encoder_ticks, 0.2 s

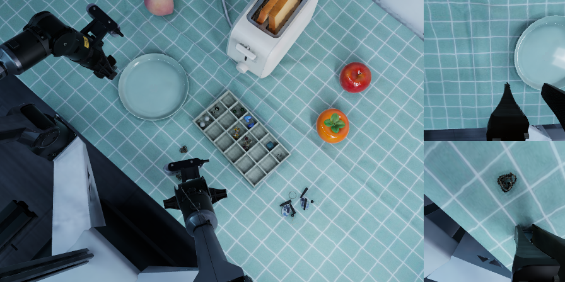R joints 60 94 -41 2 41 5, 117 -85 12, -1 -2 -100, 79 -62 0, 16. L joints 0 66 -41 -2 57 1, 214 289 122, 23 -1 -97, -4 -100 0, 49. Camera 113 -146 1030, 14 13 -98, 66 -75 -1
2726,3123,1585,2070,2510,2106,16,2051,2795,1576,2021,2695,2061,49

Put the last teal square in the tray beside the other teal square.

2722,3095,1565,2068,2558,2107,0,2051,2795,1576,2021,2695,2061,50
